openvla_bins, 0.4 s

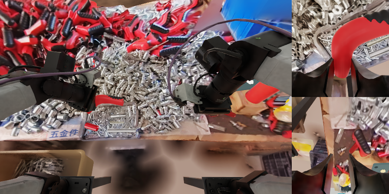R 222 44 448, -5 52 85, -1 -86 52, 28. L -226 36 535, 22 13 97, 90 34 -25, 29. Camera 598, -1 -49 -87

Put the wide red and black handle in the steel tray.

128 128 128 128 128 128 83 129 152 144 129 124 121 0
